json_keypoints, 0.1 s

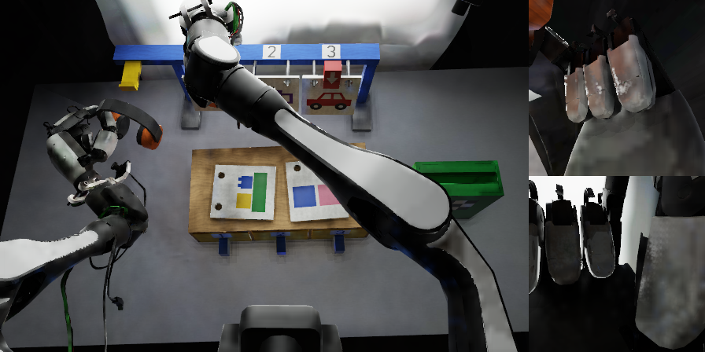R 596 142 246, 4 60 -80, -100 8 1, 25, tips 40 99 68, 43 48 74, 26 76 4, 40 74 -8, 53 73 -26. L 558 361 159, 82 -39 42, 34 92 19, 6, tips 37 -89 67, 36 -56 69, 20 -73 12, 33 -72 -2, 47 -71 -16. Camera 145 -4 862, 35 6 -93, -1 -100 -7
{"right": {"points": [591.2, 70.1, 342.1, 618.2, 139.7, 245.5, 573.5, 143.4, 246.1], "thumb": [39.9, 99.2, 68.3], "index": [42.7, 48.1, 73.6], "middle": [26.1, 75.8, 4.2], "ring": [39.7, 73.6, -8.2], "little": [53.0, 73.2, -25.9]}, "left": {"points": [459.4, 407.7, 108.7, 562.0, 372.9, 161.9, 553.3, 349.3, 156.9], "thumb": [36.9, -88.6, 67.0], "index": [35.7, -55.8, 68.8], "middle": [19.9, -72.7, 11.9], "ring": [33.2, -71.7, -2.1], "little": [47.3, -71.2, -15.5]}}

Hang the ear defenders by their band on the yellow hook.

{"right": {"points": [591.3, 70.2, 342.1, 616.6, 140.0, 245.5, 575.0, 143.4, 246.1], "thumb": [39.9, 99.8, 68.4], "index": [42.7, 47.6, 73.8]}, "left": {"points": [468.0, 401.5, 109.6, 568.7, 369.7, 167.4, 562.6, 350.9, 164.3]}}
